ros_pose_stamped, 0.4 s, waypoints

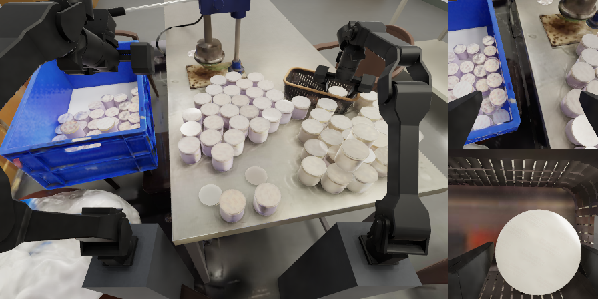R 533 -362 58, 22 -18 -96, -49 -87 5, 75. L 353 301 270, 75 1 -67, 1 -100 -1, 86. Camera -139 55 552, 63 0 -77, 0 -100 -1
right_pose: {position: {x: 0.5331, y: -0.3625, z: 0.0576}, orientation: {x: 0.958, y: -0.247, z: 0.128, w: 0.061}}
right_gripper: {position: 0.0745}
left_pose: {position: {x: 0.3534, y: 0.3011, z: 0.2700}, orientation: {x: -0.913, y: -0.002, z: -0.409, w: 0.004}}
left_gripper: {position: 0.0860}

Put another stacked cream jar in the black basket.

right_pose: {position: {x: 0.5311, y: -0.3610, z: 0.0918}, orientation: {x: 0.954, y: -0.251, z: 0.148, w: 0.066}}
right_gripper: {position: 0.0856}
left_pose: {position: {x: 0.3534, y: 0.3011, z: 0.2700}, orientation: {x: -0.912, y: -0.002, z: -0.409, w: 0.004}}
